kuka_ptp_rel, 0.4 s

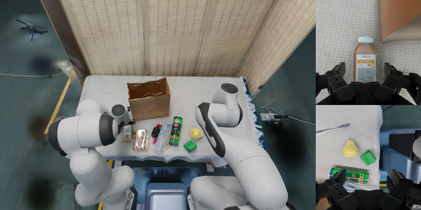R joints 1 -40 -1 -153 1 112 46, 326 -245 306, -4 3 -100, -100 2 4, 85. L joints 24 6 -17 -157 37 177 -81, 435 256 75, 23 4 -97, 12 -99 -1, 74. Camera -131 27 1205, 55 1 -84, 4 -100 1

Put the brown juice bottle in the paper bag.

L: PTP_REL {A1 -0.21, A2 0.69, A3 0.67, A4 0.10, A5 0.54, A6 0.74, A7 -0.61}
L: GRIP(74.0)
